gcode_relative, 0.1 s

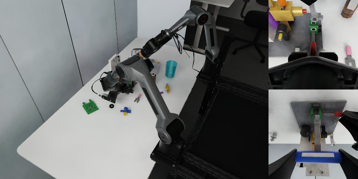R 393 -39 141, 60 4 -80, -6 100 1, 80. L 385 40 41, 4 -71 -71, -100 -5 0, 12. Camera -106 758 851, 37 -63 -69, -86 -51 0

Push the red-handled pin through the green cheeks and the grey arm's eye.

T1 G91 G1 X0.0 Y0.3 Z-1.1 A0.0 B0.0 C0.0 S38.3
T2 G91 G1 X0.0 Y0.0 Z0.0 A0.0 B0.0 C0.0 S0.0
